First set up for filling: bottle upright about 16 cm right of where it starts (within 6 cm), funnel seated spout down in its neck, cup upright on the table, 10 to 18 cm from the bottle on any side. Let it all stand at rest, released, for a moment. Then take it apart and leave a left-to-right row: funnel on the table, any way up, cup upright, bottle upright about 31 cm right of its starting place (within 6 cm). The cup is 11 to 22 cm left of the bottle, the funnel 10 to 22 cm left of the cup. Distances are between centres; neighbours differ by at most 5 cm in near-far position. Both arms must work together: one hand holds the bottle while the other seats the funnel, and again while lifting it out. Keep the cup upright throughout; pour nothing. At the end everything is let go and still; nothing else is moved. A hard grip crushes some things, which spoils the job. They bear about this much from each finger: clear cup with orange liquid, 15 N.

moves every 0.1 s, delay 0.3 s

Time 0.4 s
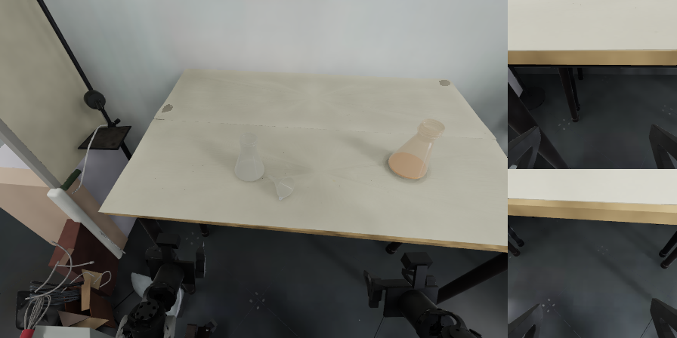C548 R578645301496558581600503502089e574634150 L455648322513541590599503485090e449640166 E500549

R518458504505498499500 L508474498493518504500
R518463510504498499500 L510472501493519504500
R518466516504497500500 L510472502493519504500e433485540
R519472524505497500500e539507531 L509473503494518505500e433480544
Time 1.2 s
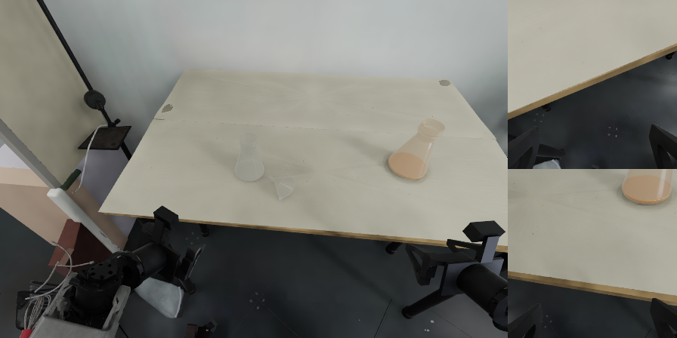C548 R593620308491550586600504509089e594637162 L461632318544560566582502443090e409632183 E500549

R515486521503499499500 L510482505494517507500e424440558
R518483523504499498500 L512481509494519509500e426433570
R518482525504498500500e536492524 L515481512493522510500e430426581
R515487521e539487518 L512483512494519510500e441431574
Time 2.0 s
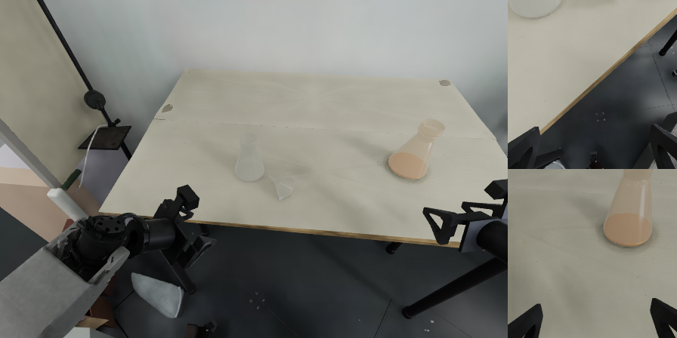C548 R604611322487546588599503513089e617635178 L472624319556569545562502421090e380613208 E500549

R519484524502498498500 L518477520493526514500e480436591
R517485521502499498500 L515478520494524514500e483437585
R517481523504499499500e532478518 L518475522494527515500e490437593
R515482525504498501500e537472517 L521473524494531518500e497437601
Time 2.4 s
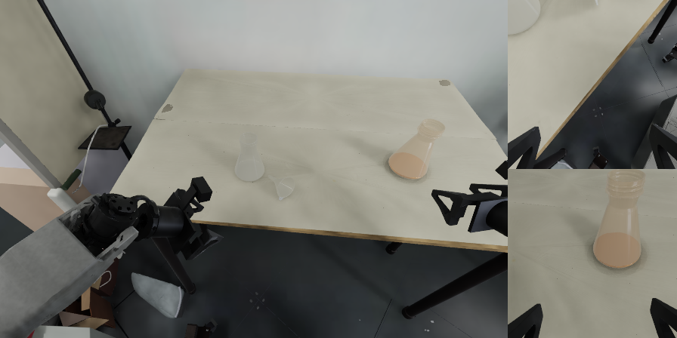C548 R609606330485543589599502515089e628630185 L476622320558573536551502414090e375604221 E500549

R515487522502498499500e537470514 L518474525495529517500e499438596
R516486527503500498500 L522472528495533520500e506436606
R510484532504499499500 L527470530495538522500e515433615
R503489532504498500500e521481527 L532470533495542525500e523431624
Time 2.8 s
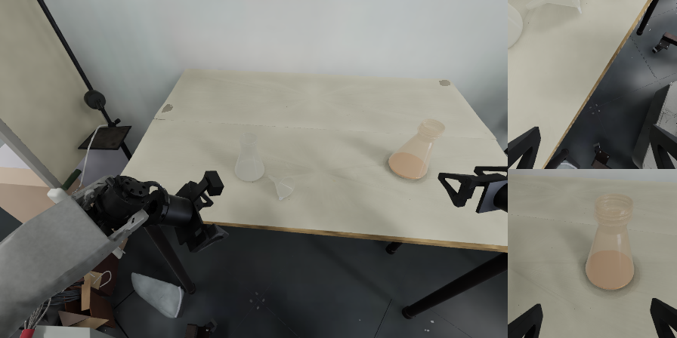C548 R616601340483540590598502518089e639623193 L481620322559576526539501408090e374599232 E500549

R501491529504499500500e521479523 L537469536496546527500e533428631
R502493518 L542471539497550530500e542426638
R502491510 L547472542498554532500e552424644
R501496504 L551473544500557535500e561420647
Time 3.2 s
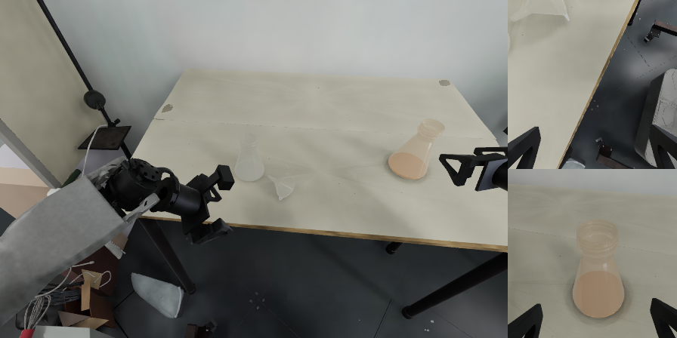C548 R617598350481536591598502520089e646618200 L484619323558579519529501404090e374595241 E500549

R501499502e511487500 L553474547502560538500e570415650
Re513484498 L546475544502555536500e565416638
R502498500 L548476546504558539500e572411639
R502498501 L550477548506560541500e580406638
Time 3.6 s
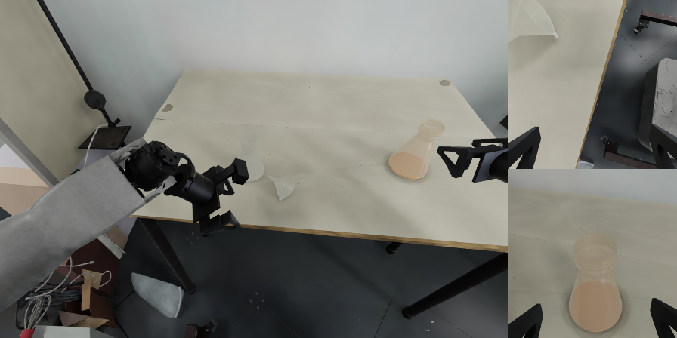C548 R617596353481534592598502520089e650613203 L492617326557582508512502401090e379592254 E500549

L551478550509562542500e586402636
Re508489499 L544479547509556540500e579404624
Re510487499 L544479549511558541500e585400620
L545481551514559542500e590399615
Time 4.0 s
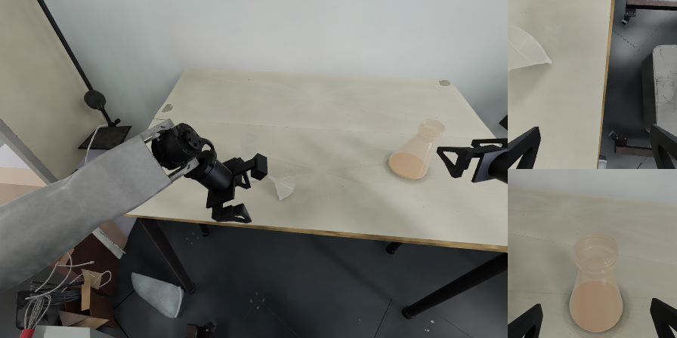C548 R618596353481535592598500520089e653610203 L499616330552585499492503400090e385588267 E500549

L545483552516559542500e594398609
L538483548515553539500e585402596
L536487548516551537500e583406586
Re507490499 L532489546517548535500e580413576
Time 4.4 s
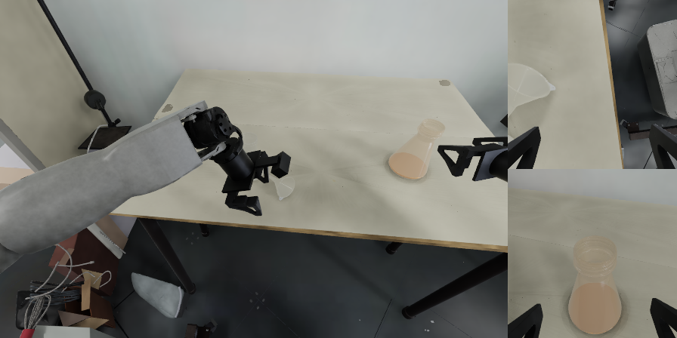C548 R618595354482534592598500520089e655608203 L507616333544589492472505404090e393582279 E500549

Re508489499 L529491544517544532500e574422565
L524491539515537527500e564432553
L521492534513531523491e555444541
L518493528511524517491e544458530
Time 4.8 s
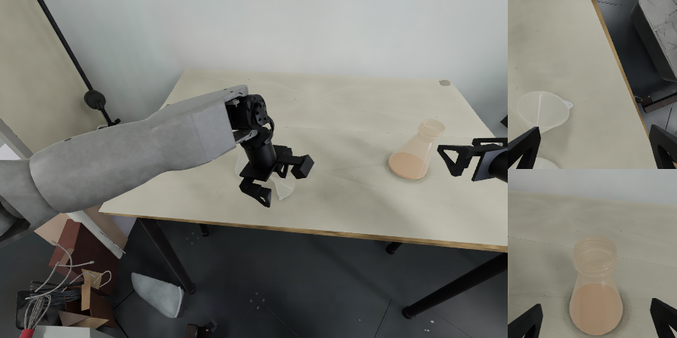C548 R617596353481535592598501520089e655607203 L515616339524596489443505418090e406570294 E500549

L516493521509517511500e532473520
L515494511505509504500
L509498504502505500500
L504504502501504501500
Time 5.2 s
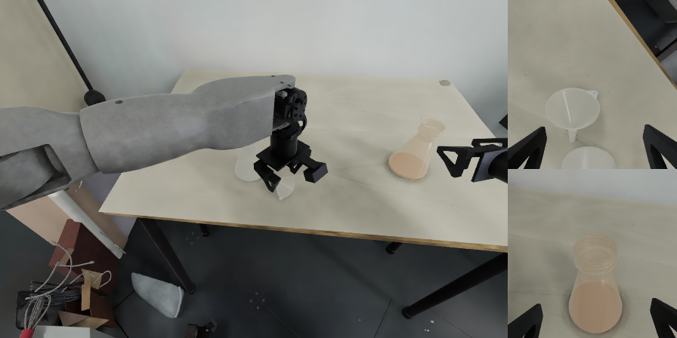C548 R618596353482535592598500520089e656606202 L519617346503600496423500436080e417558304 E500549

Re504494499 L504505503501504501500
Re504494499 L505501502
L505499500
L503499500
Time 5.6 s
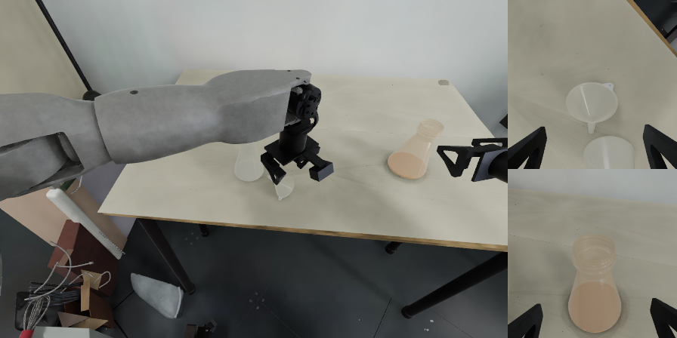C548 R618596354481534592598501519089e657605202 L521615349500600501418500443080e422555306 E500549

L503500501
L503500501
L502499500
hold
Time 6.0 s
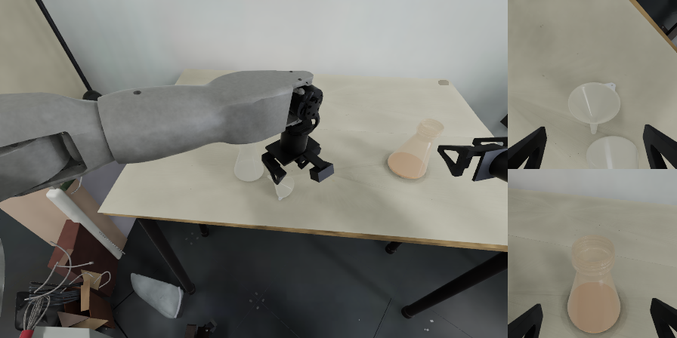C548 R618596354482534592598500520089e657604202 L522615349500600501417500444080e423555306 E500549

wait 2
R499502504500500500495 L500504500
R499504508500500500495 L500508500
R497506519500499500495 L500517500
R496504528501500499495 L498526499
R497503533502500499495 L498532498
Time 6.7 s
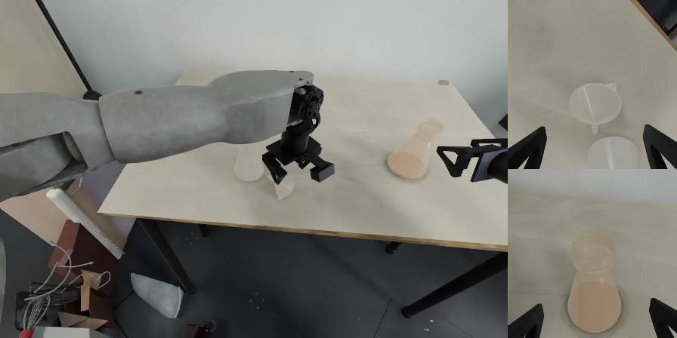C548 R617599354481536592598501520084e657604204 L523616349500600501417501444080e423556306 E500549

R499496524502500500495 L498521498e500520497
R499498526 L499520499e500522496
R498499518 L499515498499501500500
R495502519 L498515499
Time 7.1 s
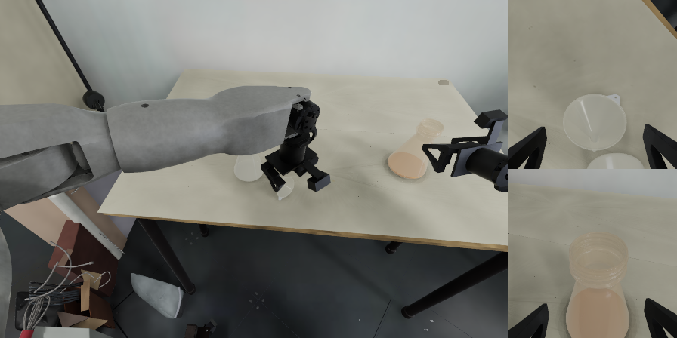C548 R615603365481536591598500520078e656605212 L522626349499600501417500444080e423560306 E500549

R496504519 L499512500
R498499516 L500509501
R499496509 L500506499e500510498
R500497503501500500495 L500503500500500500495e500508498
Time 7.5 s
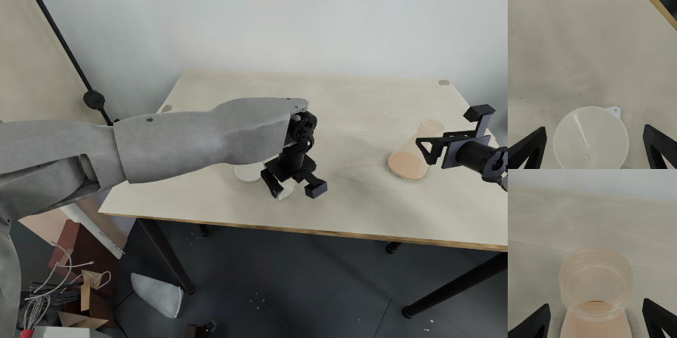C548 R615605371482536592598500520076e655607218 L522630349500600501417500445080e423565305 E500549

R499498501501500499495 L499504499499500500495
R500498501500500499495 L499501500500500500495
R500497500500499500495 L499500500500500500495
R500496500501499500495 L499500500500500500495
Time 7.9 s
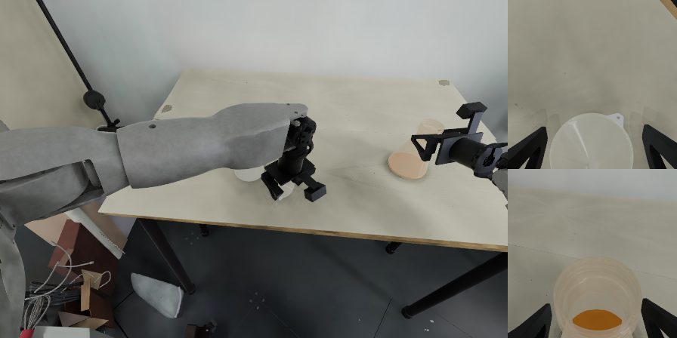C548 R614605373481535592598500520071e653608221 L522632348500600500416500445075e423567305 E500549

R499498500500500500495e497504500 L499500500500499500495
R499499500500500500495e497504501 L500500500500500500495
R500499500500500500495 L500500500500500500495
R499501500500500500495 L500500500500500500495
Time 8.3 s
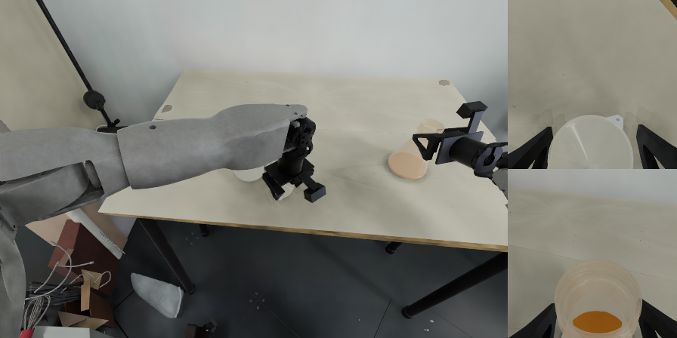C548 R614605374481535592598500520065e653608221 L522632349500600500416500445068e423568305 E500549

R500500500500500500495 L500500500500500500495
L500500500500500500495
L500500500500500500495
L500500500500500500495
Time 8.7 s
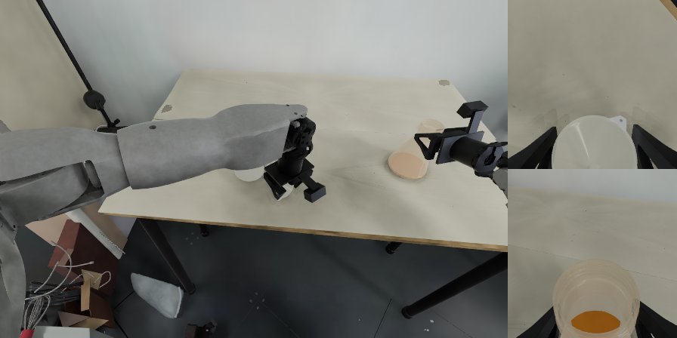C548 R614605374482535592598500520058e653609221 L522632349500600500416500445061e423568305 E500549

L500500500500500500508
R500494500 L500494500
R500487500 L500488500
R501477500 L499478500
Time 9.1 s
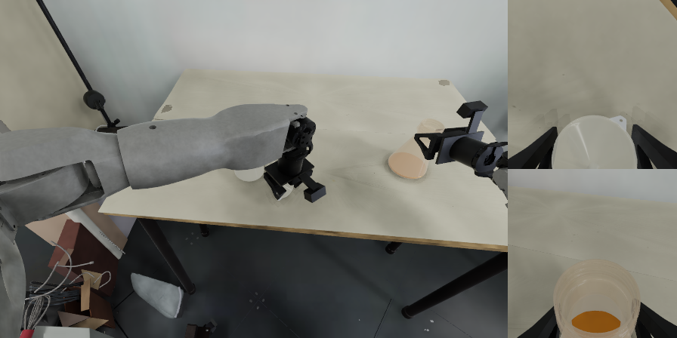C548 R614605374482535592598500520058e653609221 L522632349500600500416500445061e423567305 E500549

R500466501 L501468501
R500465502 L500469503
R502470502 L500476503
R502484501 L499489500
